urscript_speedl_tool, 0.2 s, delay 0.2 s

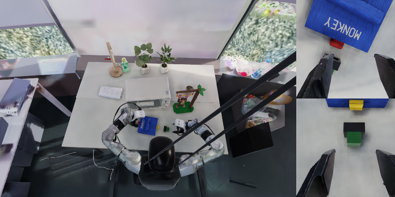R 169 1074 338, -70 71 10, 15 2 99, 50. L -86 1042 367, 29 95 -5, 21 -12 -97, 49. Camera 1137, -1 88 47, 100 1 0

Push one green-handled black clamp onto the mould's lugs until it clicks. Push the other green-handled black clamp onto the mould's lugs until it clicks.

speedl(in_tool([0.000, 0.000, 0.000, 0.00, 0.00, 0.00]), a=5) # right
rq_move(100) # right
speedl(in_tool([-0.080, -0.032, 0.011, 0.01, -0.03, 0.38]), a=5) # left
rq_move(99) # left
